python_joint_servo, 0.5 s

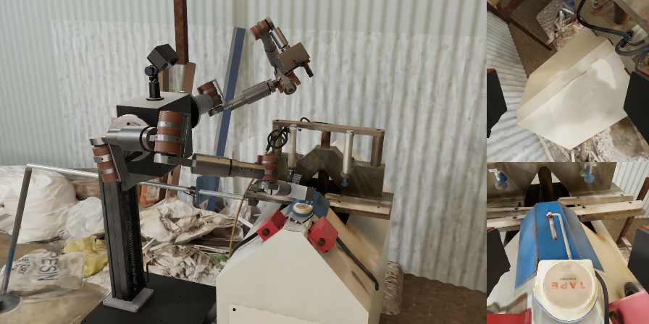R joints 13 54 -27 -66 -1 -41 96, 612 -179 157, 16 90 -41, 98 -18 0, 72. L joints -29 54 -40 -94 -83 129 -25, 470 413 440, 58 -3 -81, -52 -78 -35, 72. Camera 941 -1677 821, -32 88 -34, 94 34 0
right.servo_j([0.234, 0.940, -0.473, -1.160, -0.024, -0.717, 1.682])
right.gripper.move(0.072)
left.servo_j([-0.501, 0.939, -0.701, -1.642, -1.451, 2.258, -0.438])
left.gripper.move(0.072)

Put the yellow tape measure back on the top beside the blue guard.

right.servo_j([0.262, 0.939, -0.484, -1.155, -0.028, -0.739, 1.701])
